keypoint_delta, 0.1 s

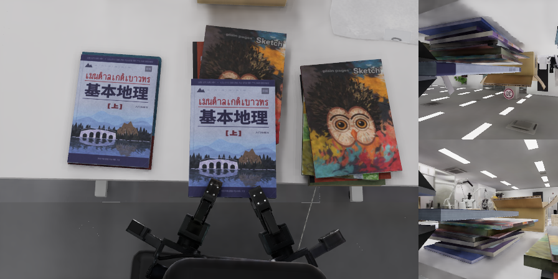R 98 1067 120, -40 -1 92, 0 100 1, 36. L 10 1072 137, 42 0 91, 0 -100 0, 11. Camera 1152, 0 98 22, 100 0 0

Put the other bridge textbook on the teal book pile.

R530501479501497500501506499 L499498500500511500500489501
